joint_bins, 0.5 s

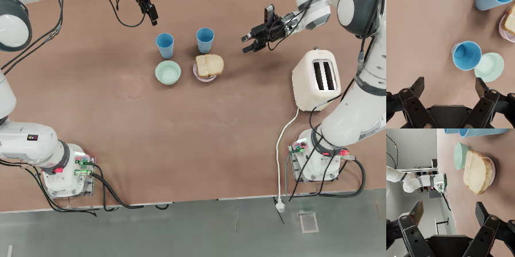R joints 20 23 -17 -131 78 92 -64, 414 -249 165, -26 93 -25, 7 -24 -97, 79. L joints -8 34 -33 -88 11 115 20, 553 140 199, -13 -8 -99, -85 -51 15, 84. Camera -220 -9 1079, 29 -1 -96, -6 -100 -1

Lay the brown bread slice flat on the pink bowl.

128 128 128 128 128 128 128 240 128 128 128 128 128 128 128 255
